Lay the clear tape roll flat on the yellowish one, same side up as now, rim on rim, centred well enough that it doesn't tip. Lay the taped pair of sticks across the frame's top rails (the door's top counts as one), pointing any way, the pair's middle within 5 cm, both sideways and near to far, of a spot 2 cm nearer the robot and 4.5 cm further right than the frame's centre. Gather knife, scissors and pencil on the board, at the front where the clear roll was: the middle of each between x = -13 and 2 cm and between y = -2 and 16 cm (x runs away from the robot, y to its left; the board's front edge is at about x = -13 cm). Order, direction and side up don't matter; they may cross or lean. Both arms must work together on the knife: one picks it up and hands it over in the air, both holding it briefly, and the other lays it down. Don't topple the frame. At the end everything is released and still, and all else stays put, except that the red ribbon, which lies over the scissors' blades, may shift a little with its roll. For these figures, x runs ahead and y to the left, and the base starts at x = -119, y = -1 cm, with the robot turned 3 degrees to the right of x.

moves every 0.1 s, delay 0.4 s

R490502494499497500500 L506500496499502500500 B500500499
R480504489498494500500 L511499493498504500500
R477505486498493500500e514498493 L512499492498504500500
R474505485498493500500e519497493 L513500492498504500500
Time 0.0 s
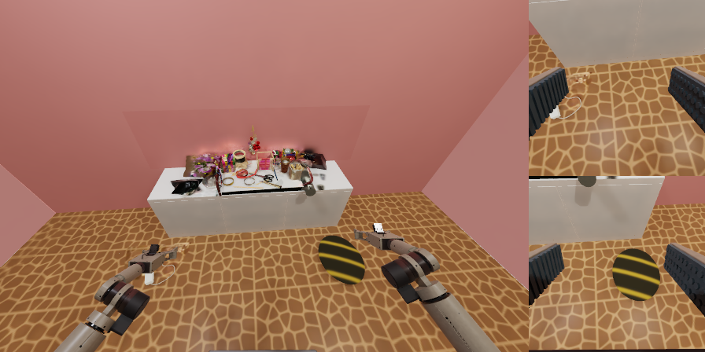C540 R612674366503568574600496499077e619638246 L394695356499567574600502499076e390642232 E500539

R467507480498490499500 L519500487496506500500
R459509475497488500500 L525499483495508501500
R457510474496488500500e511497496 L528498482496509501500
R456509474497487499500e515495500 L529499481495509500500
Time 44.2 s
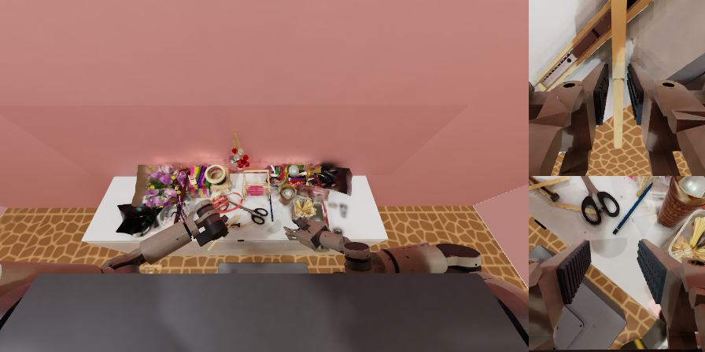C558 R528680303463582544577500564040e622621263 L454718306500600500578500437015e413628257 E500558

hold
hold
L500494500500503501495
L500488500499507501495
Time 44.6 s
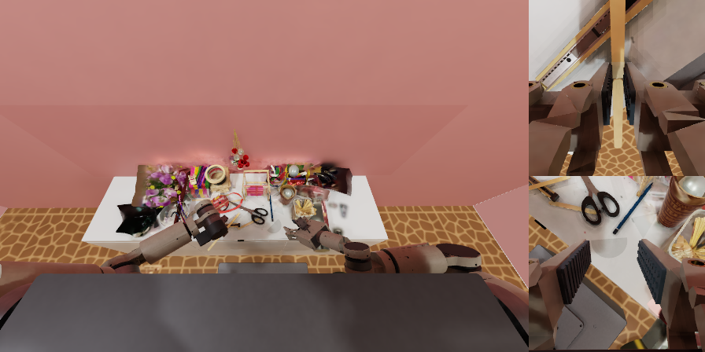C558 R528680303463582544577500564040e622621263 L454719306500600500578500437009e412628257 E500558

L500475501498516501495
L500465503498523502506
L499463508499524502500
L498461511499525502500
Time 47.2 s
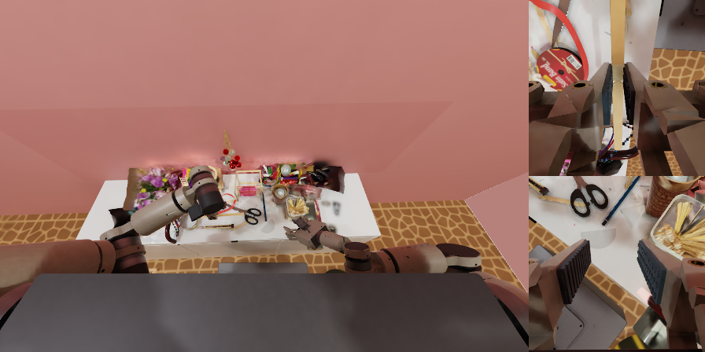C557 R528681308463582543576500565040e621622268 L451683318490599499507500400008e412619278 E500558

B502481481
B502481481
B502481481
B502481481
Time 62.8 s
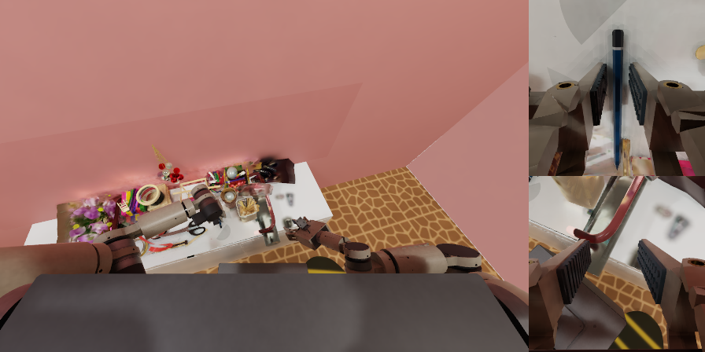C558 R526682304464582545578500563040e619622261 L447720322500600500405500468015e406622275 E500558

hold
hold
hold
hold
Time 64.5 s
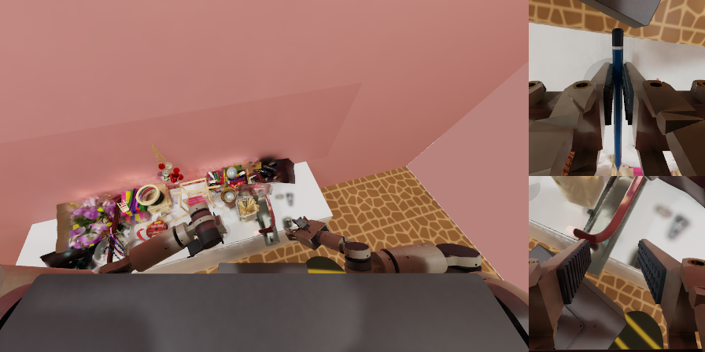C558 R526682304464582545578500563040e619622261 L452709299500600501409500458007e405632256 E500558

L482500496500475500500
L482500495499475499500
L481500496500475499500
L481500496500475500500
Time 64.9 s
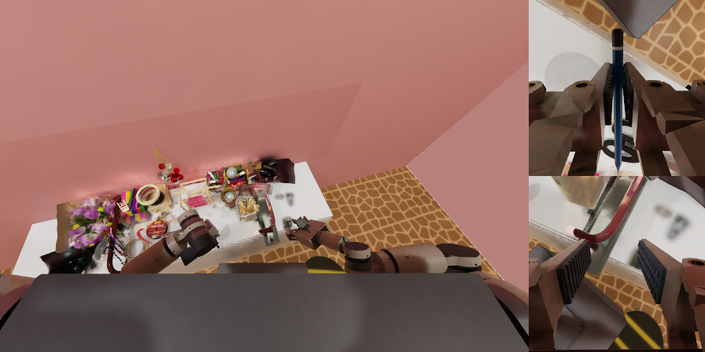C558 R526682304464582545578500563040e619622261 L445708294499600501432500426007e404635245 E500558

L481500495499475500500
L482500496500475500500e496501490
L480500495500474500500e493501490
L476501495500475500500
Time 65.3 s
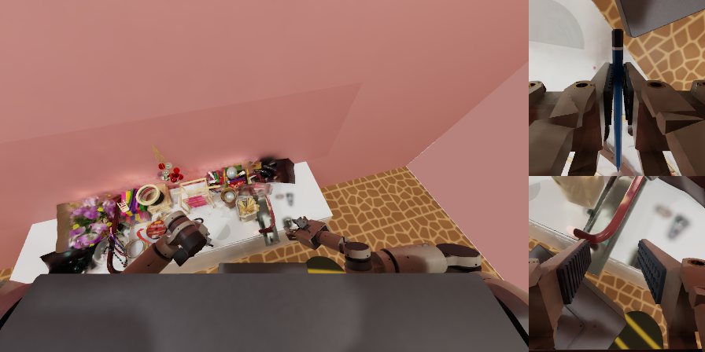C558 R526682304464582545578500563040e619622261 L436708293500600501467500406007e404636238 E500558

L466503492500481500500
L457504488499487500500
L466514490500493500500
L478523494
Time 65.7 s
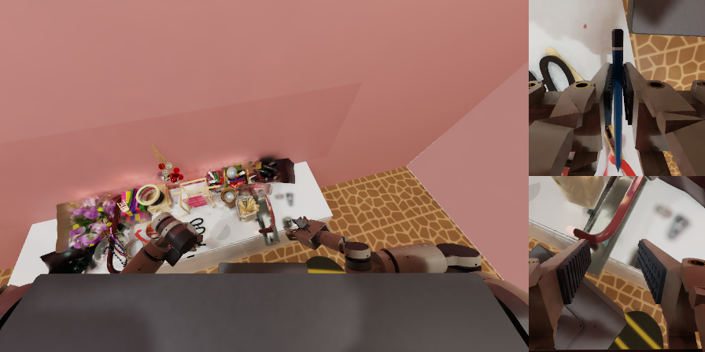C558 R526682304464582545578500563040e619622261 L427708292500600500507500400007e403636233 E500558

L489520496
L498516499
L500511499
L499507499
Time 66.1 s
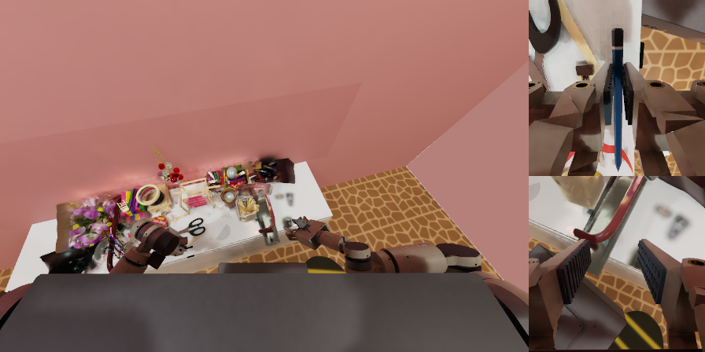C558 R526682304464582545578500563040e619622261 L413713289500600501524501403007e397637226 E500558

L499504500499500500514
L500501500500500500513
L500500501500500500509
hold
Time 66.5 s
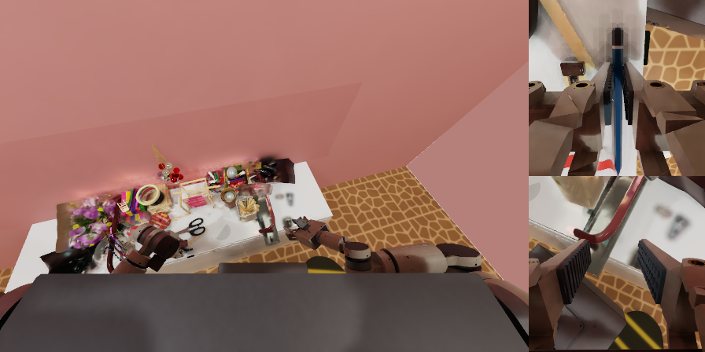C558 R526682304464582545578500563040e619622261 L411719288500600500523500403007e395637225 E500558

hold
hold
hold
hold
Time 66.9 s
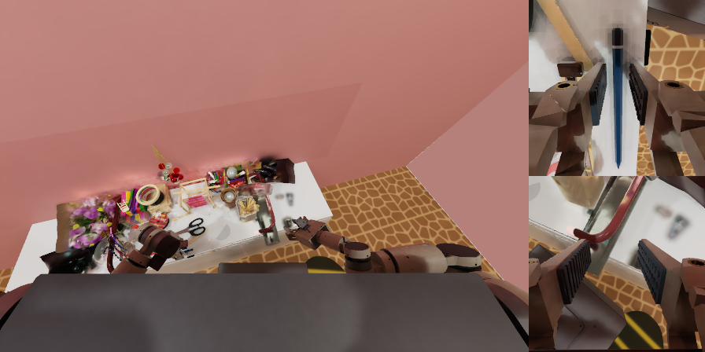C558 R526682304464582545578500563040e619622261 L411719288500600500523500403019e395637226 E500558

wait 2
L500494499
L500488499
L500475502
L501464504
L502463512501500500540
L502464520501500500540
L501471520500500500540
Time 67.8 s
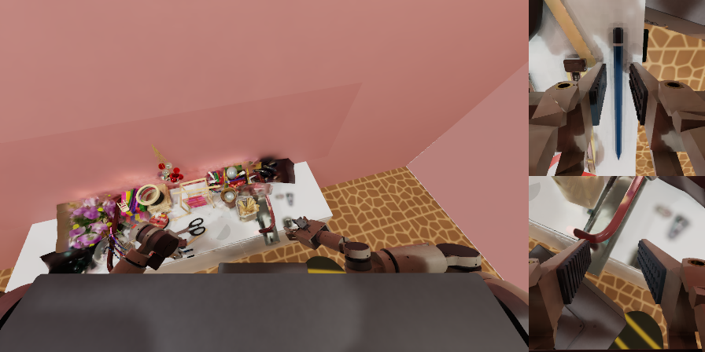C558 R526682304464582545578500563040e619622261 L411715288500600499524499403019e396637227 E500558

L501479519500500499525
L501487513501500499512
L500492508
L500496504
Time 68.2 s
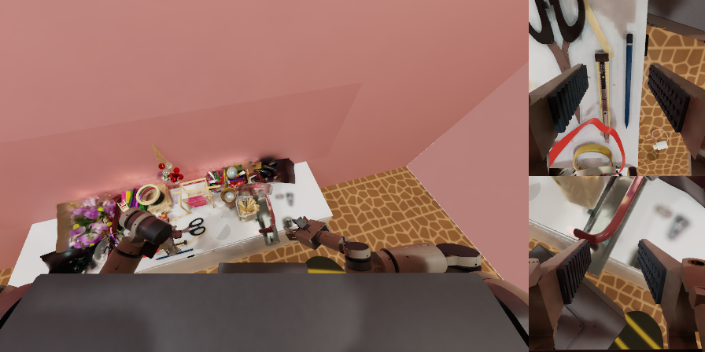C558 R526682304464582545578500563040e619622261 L411699293500600499524500403056e399637233 E500558

hold
hold
hold
L493500500500503499500
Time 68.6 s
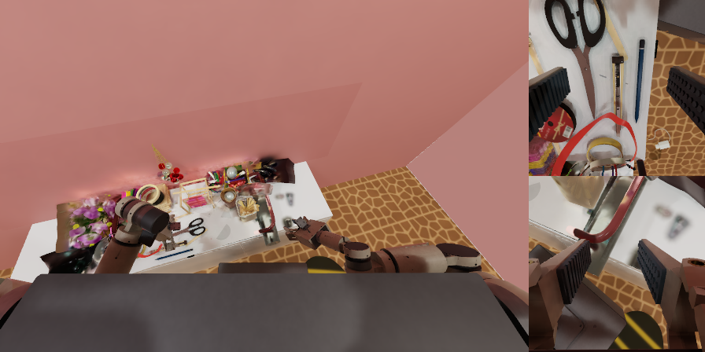C558 R526682304464582545578500563040e619622261 L412694298500600500524500403074e400636239 E500558

L485500502500506497500
L470499505501511494500
L457498506502515491500
L450498507501515491500
L450498508501516491500
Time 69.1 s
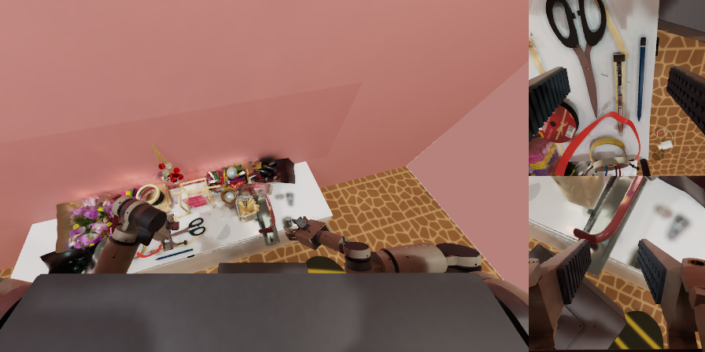C558 R526682304464582545578500563040e619622261 L410694299502600500520500402074e396636240 E500558

L457498507500513493500
L465498505499510495500
L477499504500507496500
L485499502500504497500
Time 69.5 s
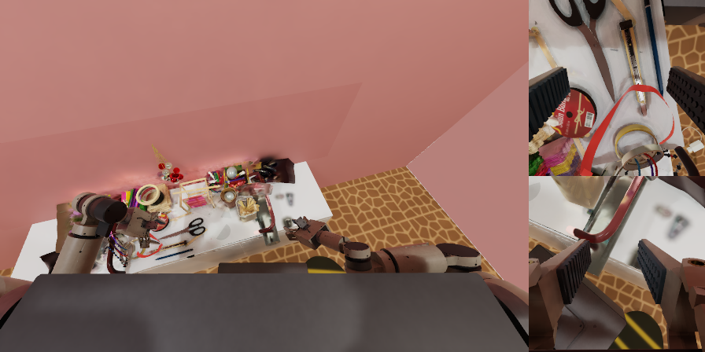C558 R526682304464582545578500563040e619622261 L392693302517599499496500400074e379634241 E500558

L493499501
L498500501e504501502
Le505502501
hold
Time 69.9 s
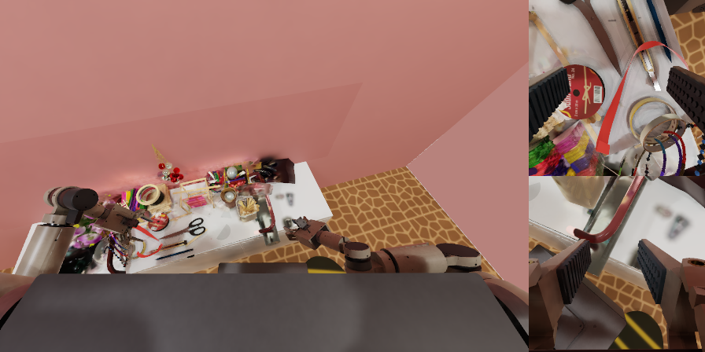C558 R526682304464582545578500563040e619622261 L380692304525597495482500402074e366629245 E500558

hold
hold
L501501497499495499495
L502501495498491498495
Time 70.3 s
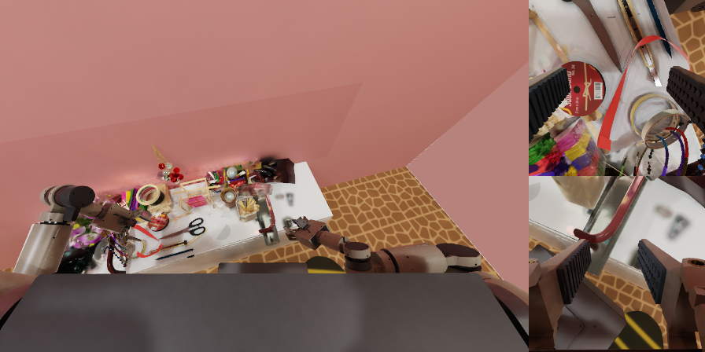C558 R526682304464582545578500563040e619622261 L378692304526597495481500402074e366629246 E500558

L504502493498487496494
L504503492498483494494
L505504490498479493494
L506504488498477492494
L505504488499477492494
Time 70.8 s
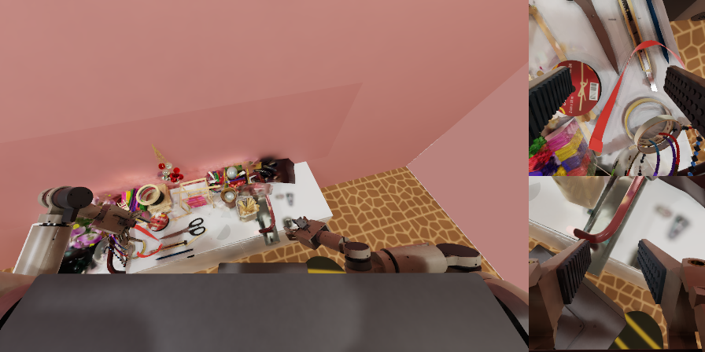C558 R526682304464582545578500563040e619622261 L379693303528596496491499400070e367630244 E500558

L505504488499476492494
L506504487500476491494
L506504488502477491494
L505504487502477492494
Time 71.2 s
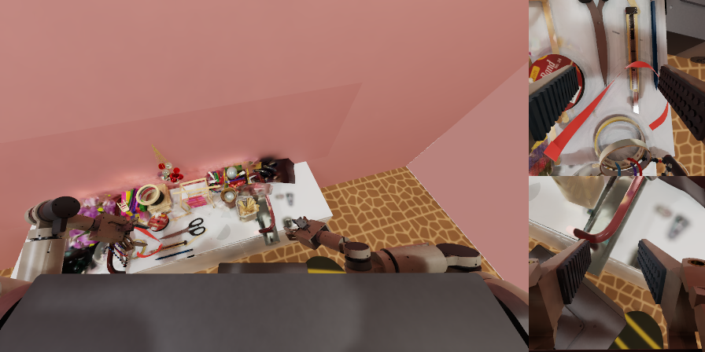C558 R526682304464582545578500563040e619622261 L381694298539592505523495403063e374632236 E500558

L505504487502476492494
L505504488503477493494e541498481
L505504488504478494494e542495484
L505503491504483495494
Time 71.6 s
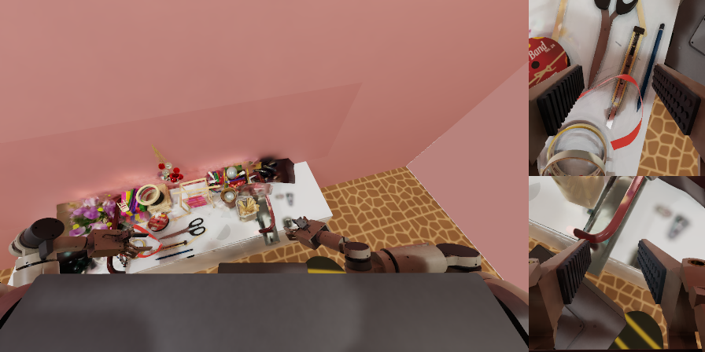C558 R526682304464582545578500563040e619622261 L383695294546586522556491418055e385634225 E500558

L503503492502488497500
L502503494502491497500
L502502495502492498500
L501501496501496499500
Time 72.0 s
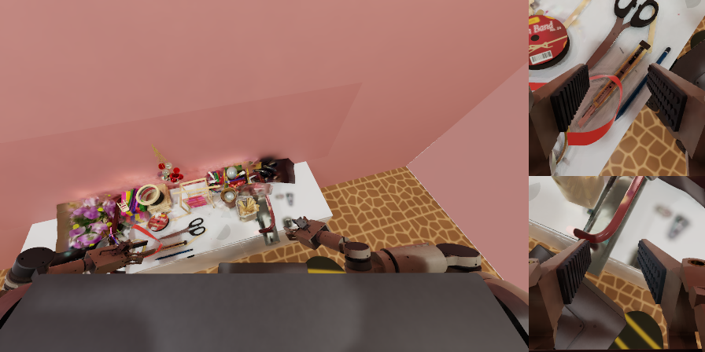C558 R526682304464582545578500563040e619622261 L385697289544579543580488441047e400633216 E500558

L501500498
L500501499
hold
hold
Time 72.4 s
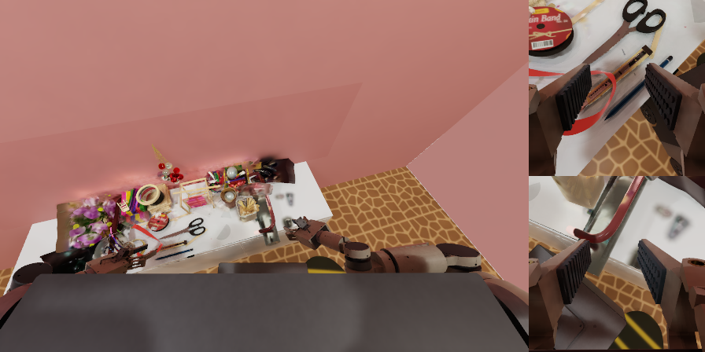C558 R526682304464582545578500563040e619622261 L386697287540576551586486452045e407631213 E500558

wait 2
L500505501500500500495
L501510502500500500495
L502515502500500500492
L502519503500500500492
L501517502499500500492
L500514501499500500492
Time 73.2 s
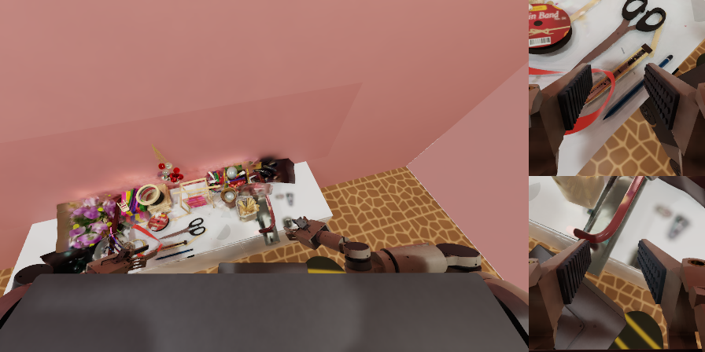C558 R526682304464582545578500563040e619622261 L386699287541576551586486452042e407631213 E500558

L500510501500500500492
L500507500500500500492
L500504500500500500492
L501501500500500500492
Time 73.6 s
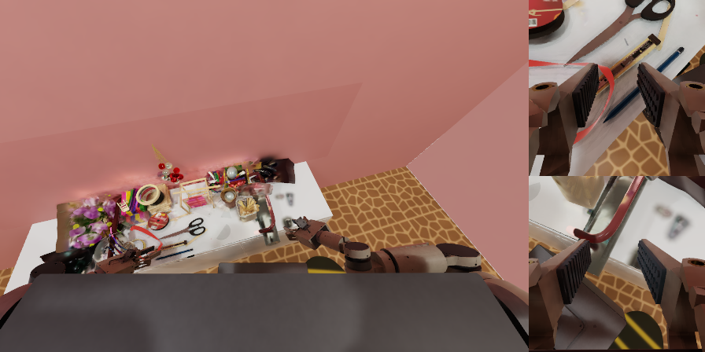C558 R526682304464582545578500563040e619622261 L386707288540576551587486452031e407631214 E500558

L500500500500500500492
L500500500500500500492
L500500500500500500493
L500500500500500500495
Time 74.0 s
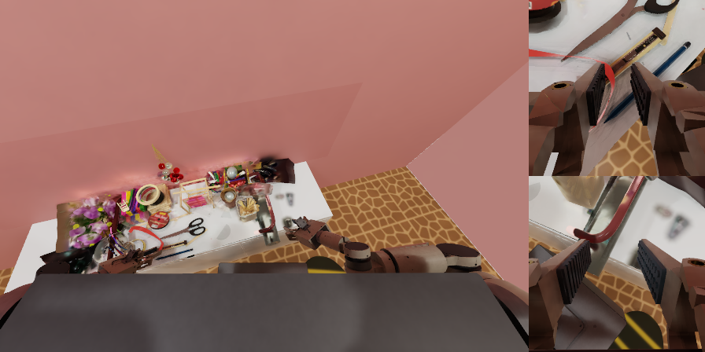C558 R526682304464582545578500563040e619622261 L386709288540576551587486452020e406631214 E500558

L500500500500500500495
L500500500500500500495
L500500500500500500495
hold
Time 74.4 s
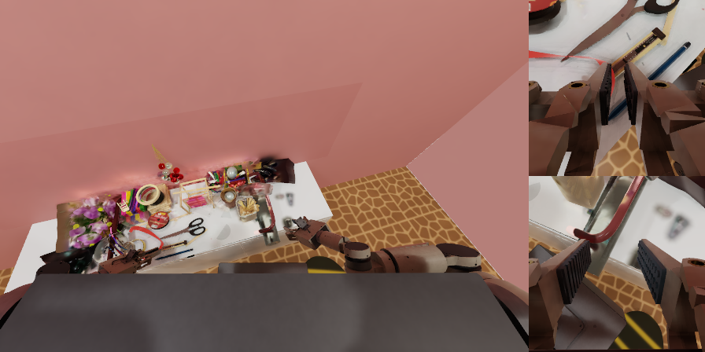C558 R526682304464582545578500563040e619622261 L386709288540576551587486452009e406631214 E500558

hold
hold
L500493500500500500506
L500486500
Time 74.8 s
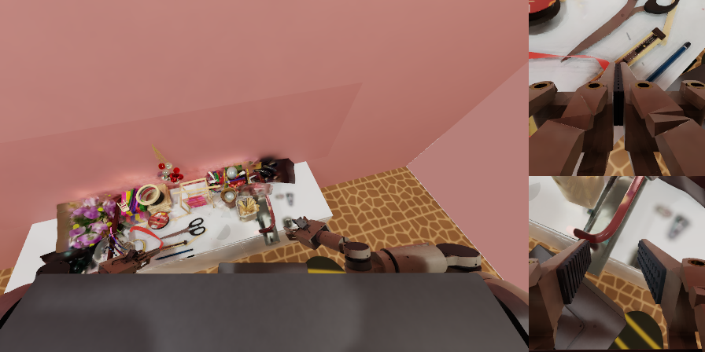C558 R526682304464582545578500563040e619622261 L386709288540576551587486452000e406631214 E500558

L500487500
L500489500
L500494499e499499495
Le498499495
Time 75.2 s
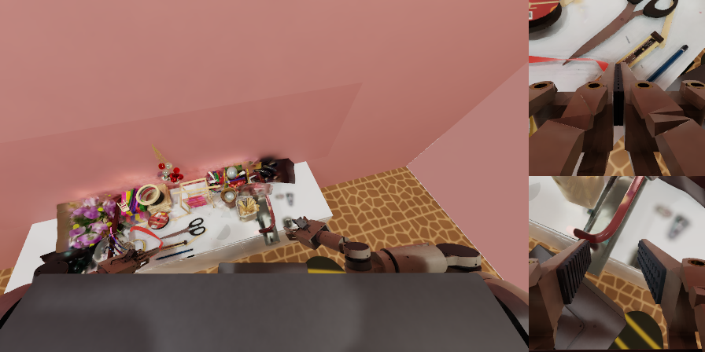C558 R526682304464582545578500563040e619622261 L386707288540576551586486452000e407631214 E500558

hold
hold
hold
L499500500502500500540
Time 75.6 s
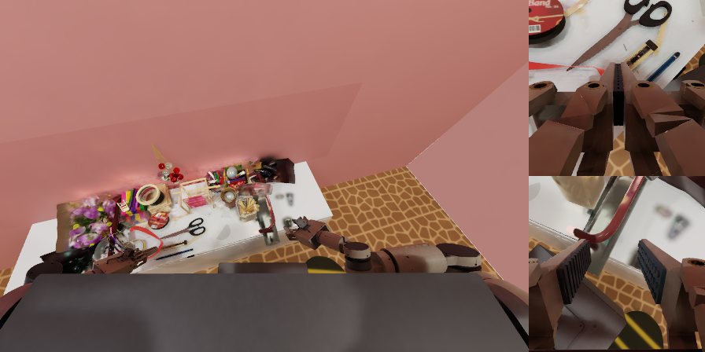C558 R526682304464582545578500563040e619622261 L387703288540576551587486452000e407631213 E500558

L499500499503499499540
L498501497506499498540
L497501498510499498535
L497501497508499498521
L497500497506499498510
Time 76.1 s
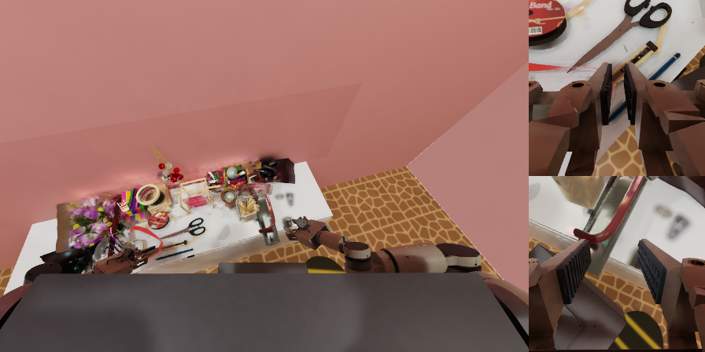C558 R526682304464582545578500563040e619622261 L386703288541575552587487452019e407631212 E500558

L497500498505499499500
L498501499503500500500
hold
hold
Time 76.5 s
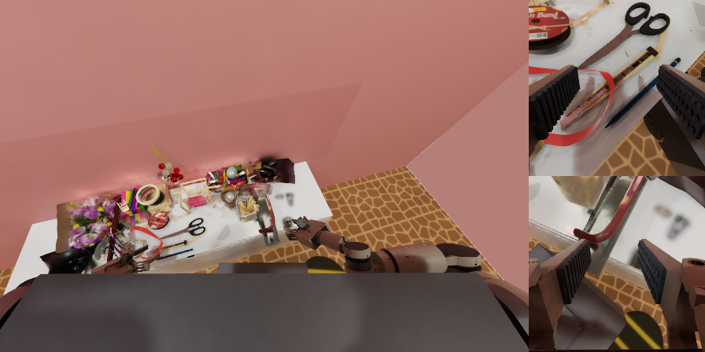C558 R526682304464582545578500563040e619622261 L386703287542567561587489452063e405630208 E500558

hold
hold
L499502499500501500495
L499504498500503501495
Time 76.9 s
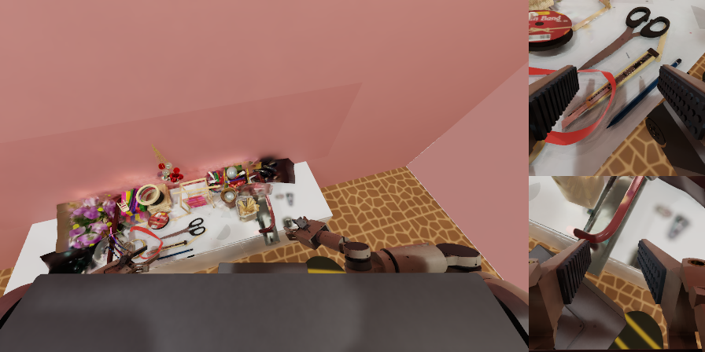C558 R526682304464582545578500563040e619622261 L385703287543564563587490452063e403630207 E500558

L499505499500505501492
L498506499499505501492
L498506499499505502492
L499505499500505501492
L498506499500505501492
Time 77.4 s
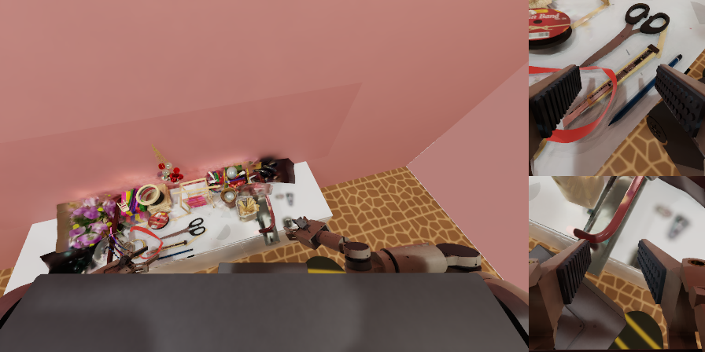C558 R526682304464582545578500563040e619622261 L385704287544565562585491449059e401630207 E500558

L498508498500505501492
L500510500500503501492
L501512502500502501492
L501511502500501500492
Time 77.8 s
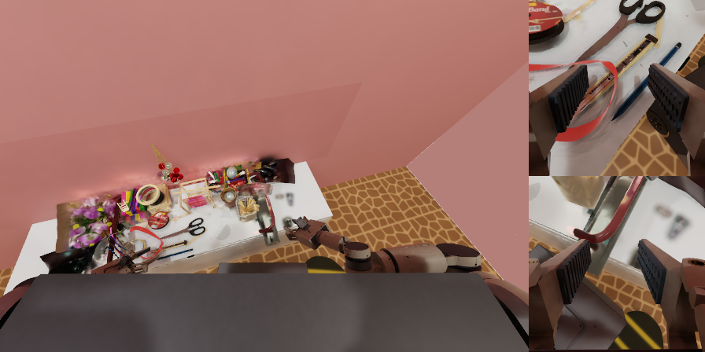C558 R526682304464582545578500563040e619622261 L384707286548566558581492442048e397631208 E500558

L500500500
L500500500500500500504
L500502500501500500505
hold
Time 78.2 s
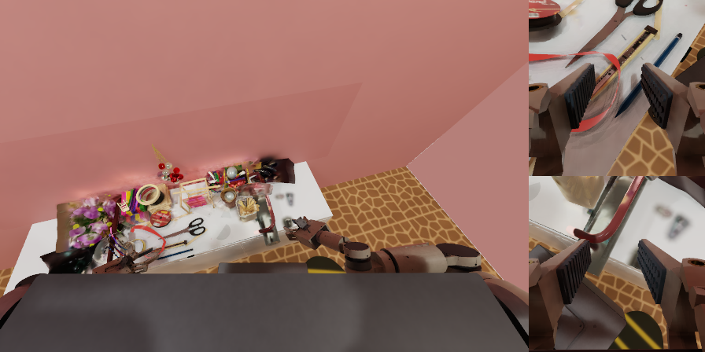C558 R526682304464582545578500563040e619622261 L384709286549567556579493438037e394631209 E500558

hold
hold
L501493500500500500522
L501486500500500500522
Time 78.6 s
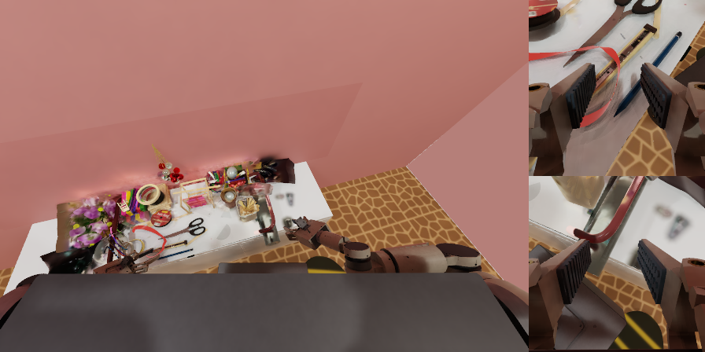C558 R526682304464582545578500563040e619622261 L384710286550566556578493438038e394631209 E500558

L500474502497503502514
L500465504495507504500
L497476508492512509500
L493489510489516512500
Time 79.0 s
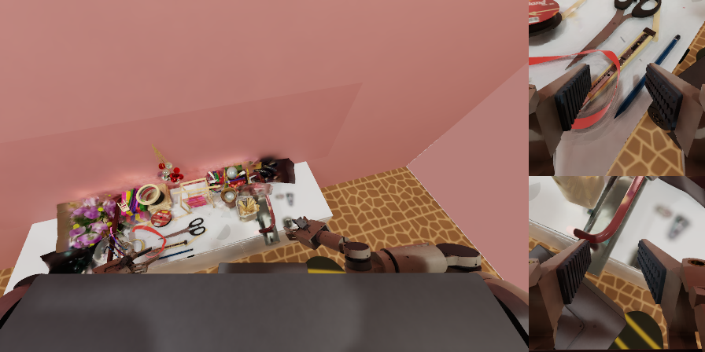C558 R526682304464582545578500563040e619622261 L384707286550566556578493438051e394631209 E500558

L493493513490518513500
L492498513490518514500
L492499513491518514500
L492500512493517515500
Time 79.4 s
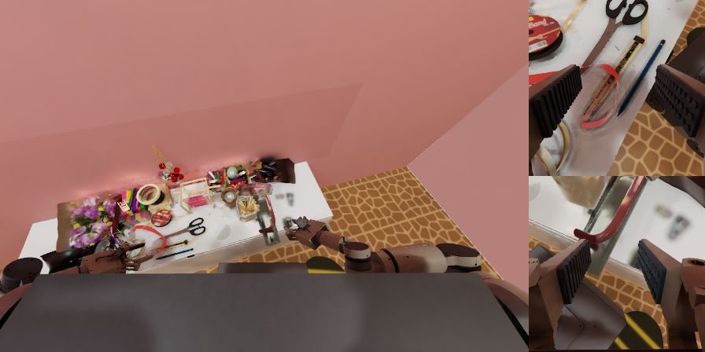C558 R526682304464582545578500563040e619622261 L383697287549577540569493428059e391632212 E500558

L492500512494517516500e493501528
L492501512495518516500e495501528
L491501513496519516500
L490500512497519516500
